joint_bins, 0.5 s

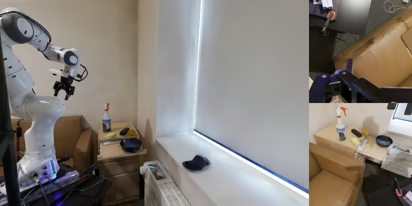R joints 17 -33 9 -140 22 96 5, 255 228 417, -28 19 -94, -18 95 25, 90. Camera -382 -806 542, 89 44 -14, 45 -89 2

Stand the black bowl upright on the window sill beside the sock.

117 129 120 116 122 143 125 141
